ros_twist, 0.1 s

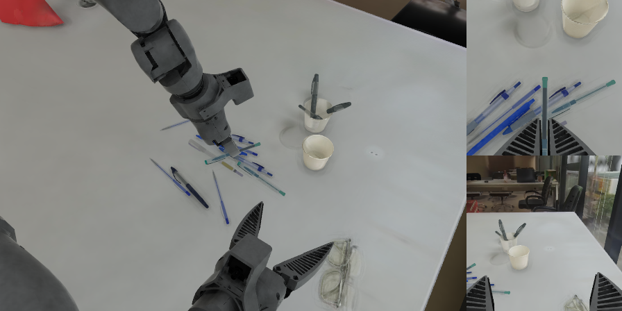R 341 -266 182, 94 -1 -35, 0 -100 3, 119. L 489 -46 67, 29 -18 -94, -52 -85 0, 7. Camera 18 -372 825, 49 34 -81, 57 -82 0

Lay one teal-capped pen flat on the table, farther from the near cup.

right_twist: {linear: {x: 0.000, y: 0.000, z: 0.000}, angular: {x: 0.00, y: 0.00, z: 0.00}}
right_gripper: {position: 0.119}
left_twist: {linear: {x: 0.113, y: 0.112, z: -0.005}, angular: {x: 0.01, y: -0.06, z: -0.57}}
left_gripper: {position: 0.003}
